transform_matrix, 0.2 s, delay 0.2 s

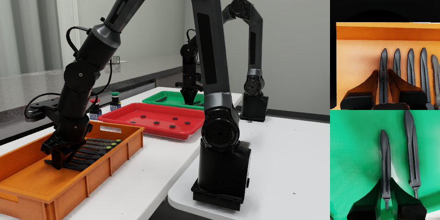R 265 -317 20, 0 -5 -100, -94 35 -2, 12. L 354 335 18, 41 3 -91, 8 -100 0, 20. Camera -89 745 293, 39 -88 -27, -91 -41 0
right matrix: -0.351 -0.936 -0.002 0.265 -0.935 0.351 -0.049 -0.317 0.046 -0.016 -0.999 0.020; gripper: 0.012
left matrix: 0.908 0.075 0.413 0.354 0.067 -0.997 0.034 0.335 0.414 -0.003 -0.910 0.018; gripper: 0.020

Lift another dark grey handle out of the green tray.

right matrix: -0.342 -0.940 -0.002 0.266 -0.939 0.341 -0.046 -0.316 0.044 -0.014 -0.999 0.035; gripper: 0.003
left matrix: 0.907 0.077 0.413 0.353 0.071 -0.997 0.030 0.335 0.414 0.002 -0.910 0.036
